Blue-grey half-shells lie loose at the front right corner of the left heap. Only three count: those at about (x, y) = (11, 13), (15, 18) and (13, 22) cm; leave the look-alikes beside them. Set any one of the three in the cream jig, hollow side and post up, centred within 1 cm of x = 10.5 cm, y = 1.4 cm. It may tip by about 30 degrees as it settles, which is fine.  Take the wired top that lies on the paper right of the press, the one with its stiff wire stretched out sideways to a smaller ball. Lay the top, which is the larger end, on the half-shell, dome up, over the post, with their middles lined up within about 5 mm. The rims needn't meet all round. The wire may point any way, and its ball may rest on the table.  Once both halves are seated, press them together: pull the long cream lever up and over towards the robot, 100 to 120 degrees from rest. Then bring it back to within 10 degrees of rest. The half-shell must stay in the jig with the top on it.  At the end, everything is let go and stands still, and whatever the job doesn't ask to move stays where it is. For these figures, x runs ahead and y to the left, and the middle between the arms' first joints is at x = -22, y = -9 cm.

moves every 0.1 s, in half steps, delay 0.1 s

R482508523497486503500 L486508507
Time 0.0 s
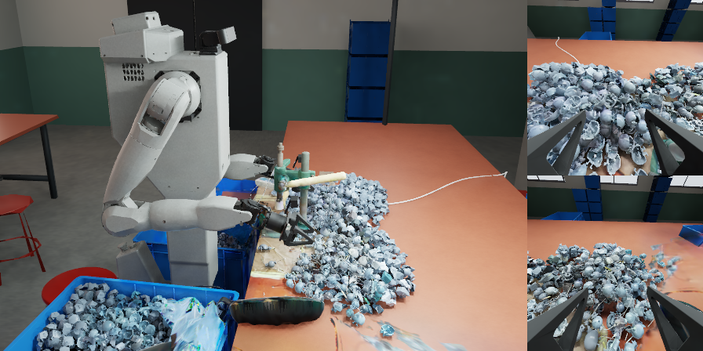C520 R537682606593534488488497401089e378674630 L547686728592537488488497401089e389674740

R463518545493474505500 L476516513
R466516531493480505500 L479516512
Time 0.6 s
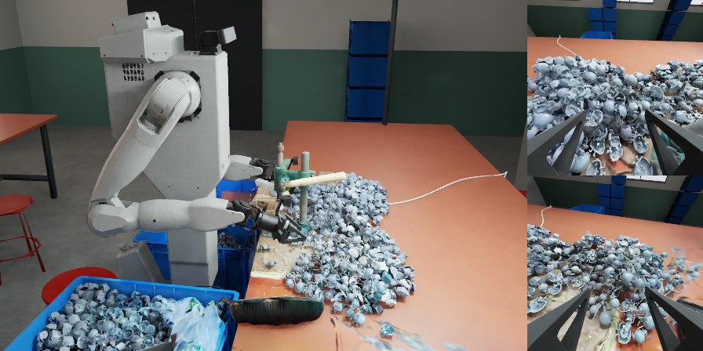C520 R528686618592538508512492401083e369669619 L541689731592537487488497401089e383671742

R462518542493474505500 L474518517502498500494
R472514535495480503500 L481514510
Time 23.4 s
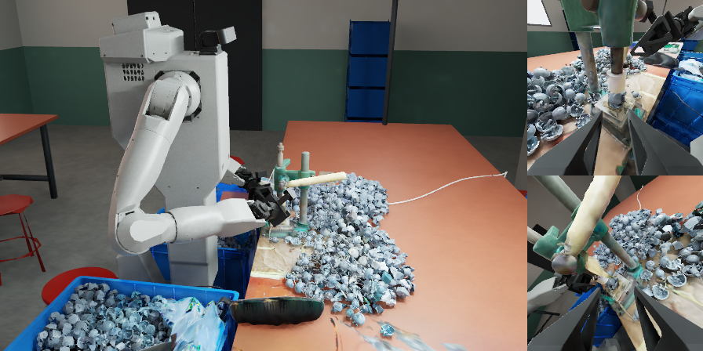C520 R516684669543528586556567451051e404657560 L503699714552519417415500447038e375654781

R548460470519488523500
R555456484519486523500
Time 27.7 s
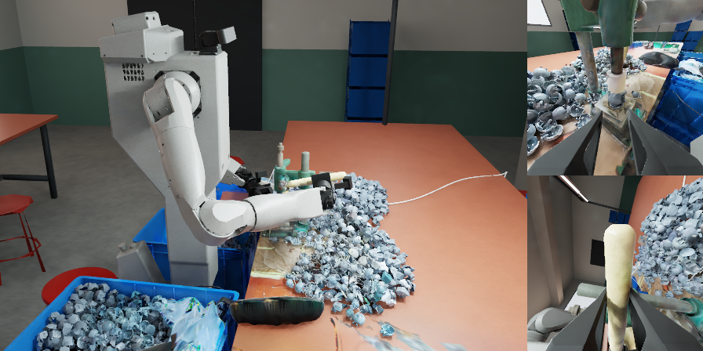C520 R551659683509500600522597498030e460651562 L503699714552519417415500447038e375654781

R483458502494500464500e506472473
R479456501494500462500e505468470
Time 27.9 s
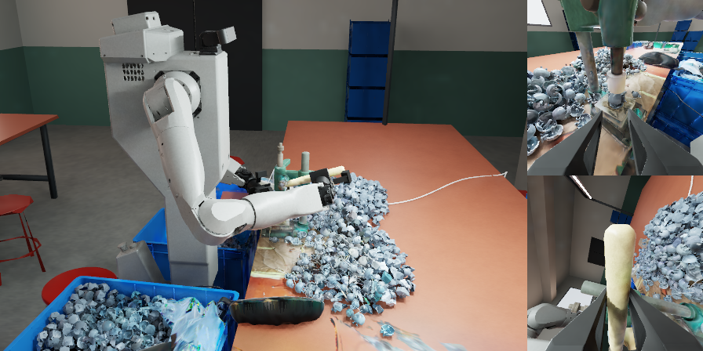C520 R549655683510499600533594497030e460649560 L503699714552519417415500447038e375654781

R480452499495500460500
R473454502495500460500
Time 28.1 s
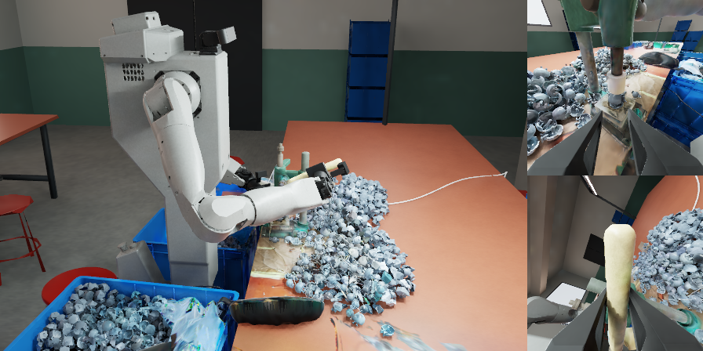C520 R547650683509500600546589496030e460646557 L503699714552519417415500447038e375654781

R471458502495500460500
R467462503494500462500
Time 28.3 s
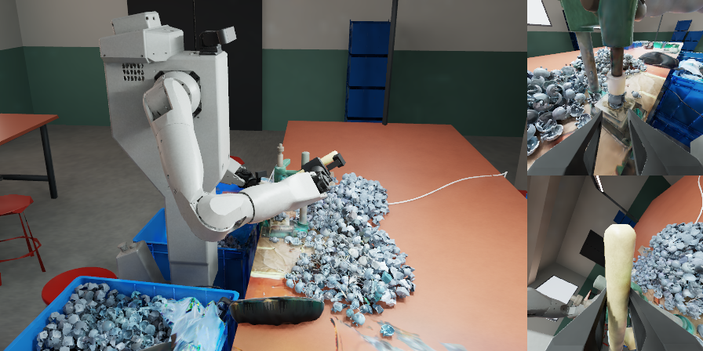C520 R544644683509500600561579495030e459644555 L503699714552519417415500447038e375654781

R464464504494500462500
R462466504494500462500
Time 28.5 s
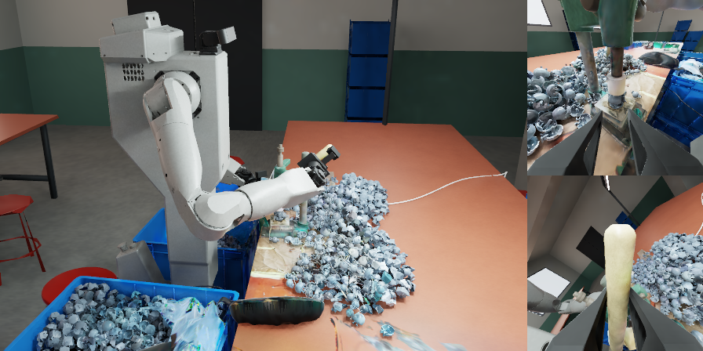C520 R541641683509500600568573494030e458643553 L503699714552519417415500447038e375654781

R460468503494500462500e478494487
R456472504495500460500e476498486
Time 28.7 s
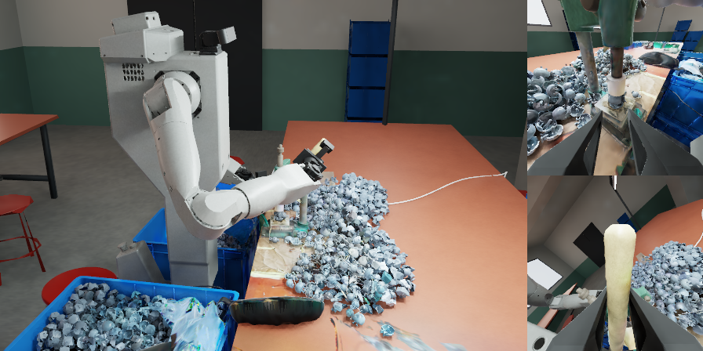C520 R538638684509501600578563492030e457642551 L503699714552519417415500447038e375654781

R454474504497500460500
R454478504496500462500
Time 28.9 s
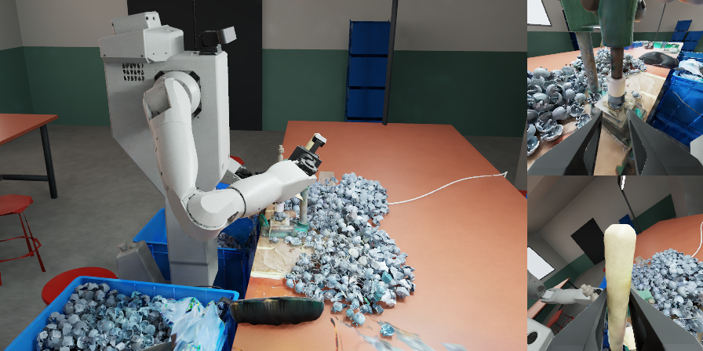C520 R532634684509500600588548492030e454641550 L503699714552519417415500447038e375654781

R454482504496500462500
R452484503496500462500
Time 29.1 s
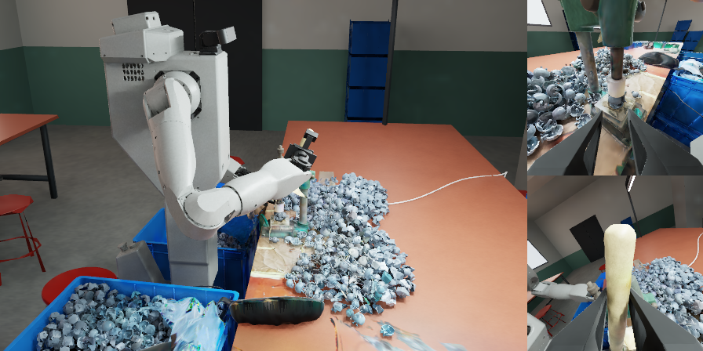C520 R529632685509500600592539491030e452640548 L503699714552519417415500447038e375654781

R450486505494500462500
R450490503494500462500
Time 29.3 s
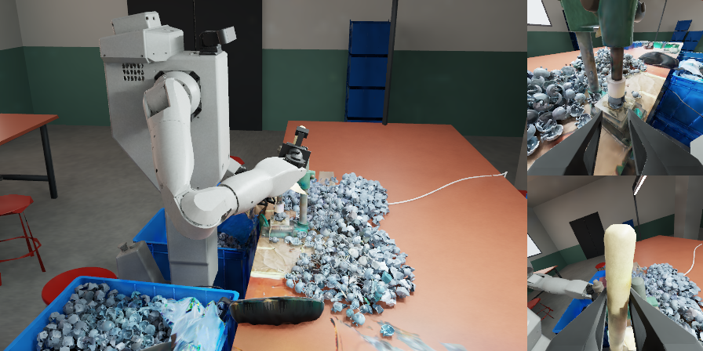C520 R523630685509500600597522491030e450638546 L503699714552519417415500447038e375654781

R450494503496500462500
R448498504496500462500e467498490
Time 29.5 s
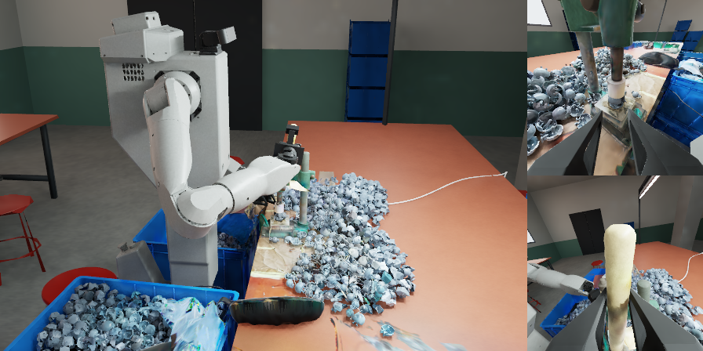C520 R519630686509500600599512491030e448637545 L503699714552519417415500447038e375654781

R448502504496500462500e465500490
R448508504496500462500
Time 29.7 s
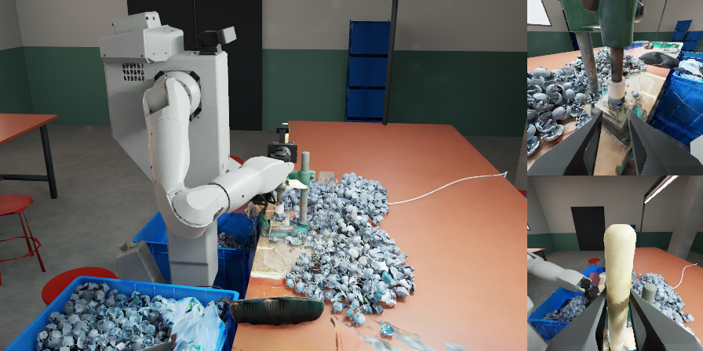C520 R514629686509500600600498491030e445637543 L503699714552519417415500447038e375654781

R450508503496502462500
R452512503496502464500
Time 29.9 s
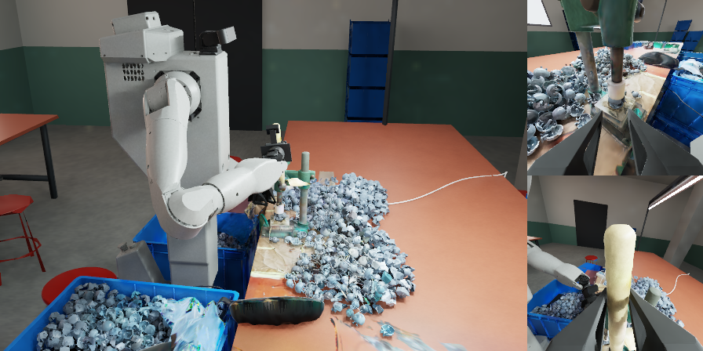C520 R507630687509500600598480491030e441636542 L503699714552519417415500447038e375654781

R458514503495500466500
R471510502499500479500
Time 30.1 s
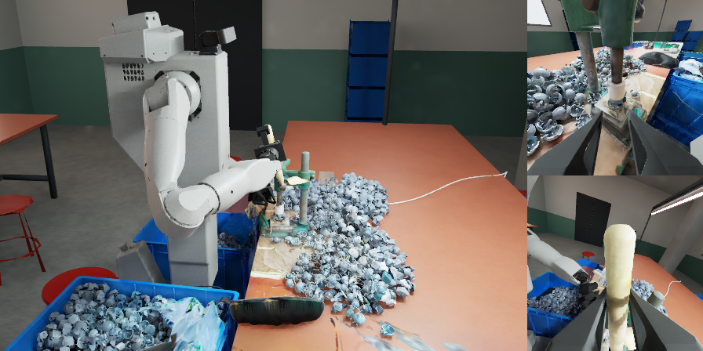C520 R503631687509500600595470491030e439636541 L503699714552519417415500447038e375654781

R477510501498500483500
R477510501498500483500
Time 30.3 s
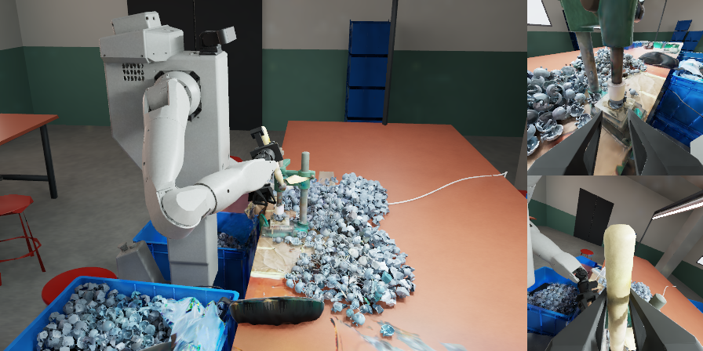C520 R501632687509500600593464491030e438635541 L503699714552519417415500447038e375654781

R479510501498502483500
R483510502499500487500
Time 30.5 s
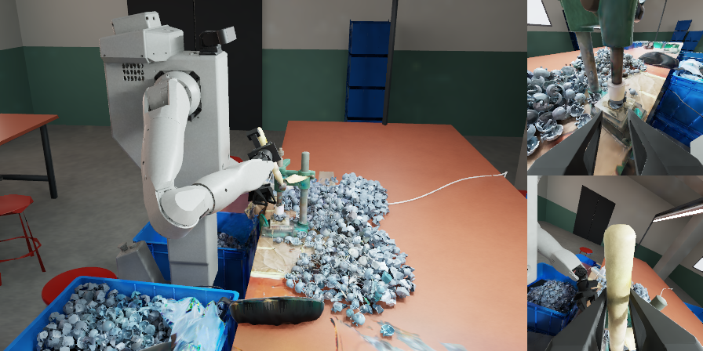C520 R498633688510500600590457492030e436635540 L503699714552519417415500447038e375654781

R488508499499500487500
R485508501499500487500
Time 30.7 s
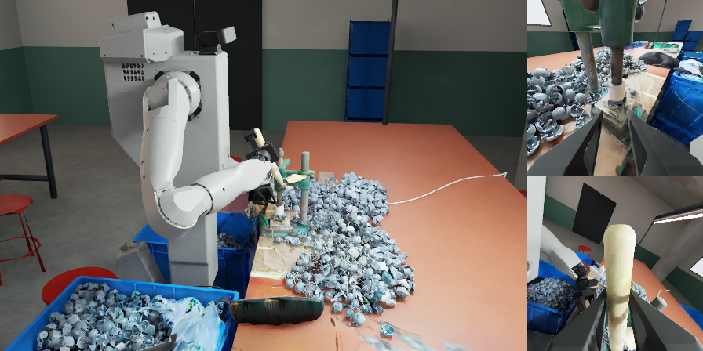C520 R497633688510500600588454492030e435635540 L503699714552519417415500447038e375654781

R485508501499500487500
R488508499499500487500
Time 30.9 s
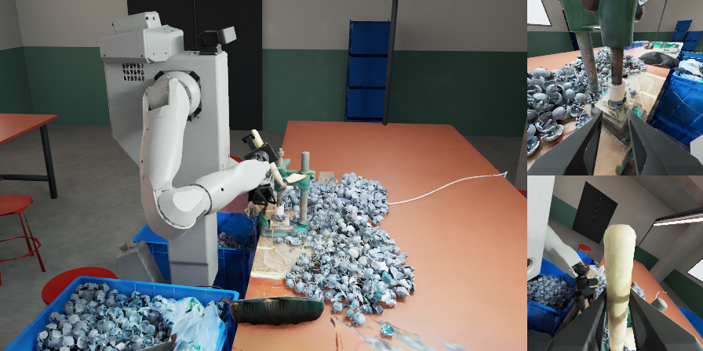C520 R496634688510500600586450492030e434635540 L503699714552519417415500447038e375654781

R492506500498500491500
R496502499e489506502
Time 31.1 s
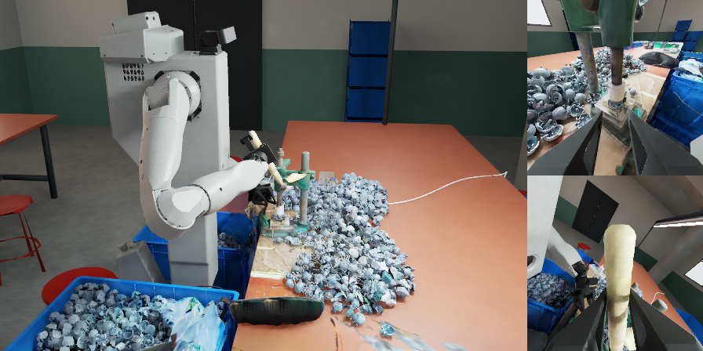C520 R495635688510500600584447492030e434635540 L503699714552519417415500447038e375654781

Re491506502
R498504500
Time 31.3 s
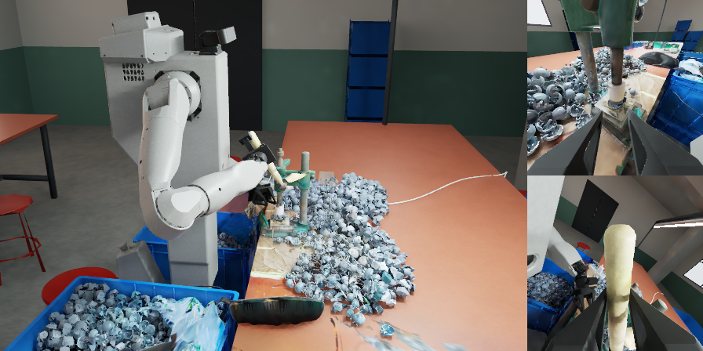C520 R495635688510500599584447491030e433636540 L503699714552519417415500447038e375654781

R496504499
hold
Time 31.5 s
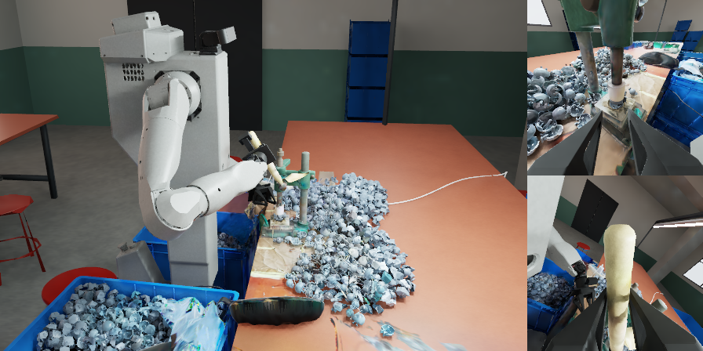C520 R495635688510500599584447491030e433636540 L503699714552519417415500447038e375654781

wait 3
R511496498500500508500
R521490499502500519500
R533482497503500531500
